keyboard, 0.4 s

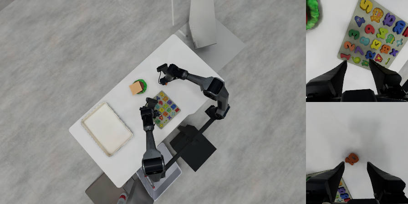R 113 899 277, 0 100 0, 89 0 46, 59. L -18 874 34, 8 99 10, 95 -4 -32, 60. Camera 943, 0 99 12, 100 0 0

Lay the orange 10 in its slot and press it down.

R> a4 f2 s2 L> a21 r14 s52 i3 q6 l3
